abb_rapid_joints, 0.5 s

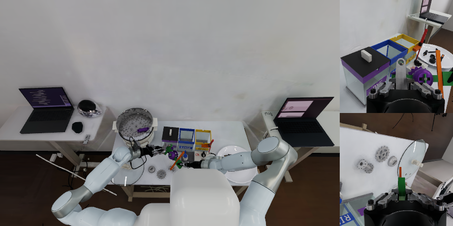R joints 54 56 -131 115 -29 -12 21, 413 -10 213, 29 77 -57, -29 63 72, 14. L joints 28 -27 18 -101 -57 25 30, 512 107 241, 40 -76 -52, -83 -53 14, 25. Camera -68 36 1339, 64 1 -77, 1 -100 -1
T_ROB_R: MoveAbsJ [54.0,56.3,-130.8,115.5,-29.3,-12.1,20.8], vmax, fine, tool0;
T_ROB_R: g_MoveTo 14.0;
T_ROB_L: MoveAbsJ [28.5,-27.2,18.1,-101.3,-57.1,25.3,29.7], vmax, fine, tool0;
T_ROB_L: g_MoveTo 25.1;

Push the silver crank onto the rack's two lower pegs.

T_ROB_R: g_MoveTo 0.0;
T_ROB_L: MoveAbsJ [29.0,-28.4,18.3,-100.7,-57.0,24.6,28.8], vmax, fine, tool0;
T_ROB_L: g_MoveTo 0.0;
